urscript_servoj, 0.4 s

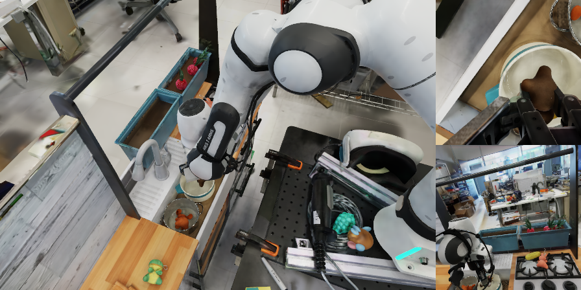R joints -4 60 -1 -107 -2 165 45, 559 -49 117, -4 -1 -100, 75 66 -3, 28. Camera 286 422 1017, 25 -55 -80, -91 -41 0
servoj([-0.0766, 1.0430, -0.0140, -1.8595, -0.0320, 2.8809, 0.7912])
rq_move(176)

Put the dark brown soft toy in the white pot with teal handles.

servoj([-0.0986, 1.1766, 0.0048, -1.7326, -0.0353, 2.9198, 0.7627])
rq_move(255)
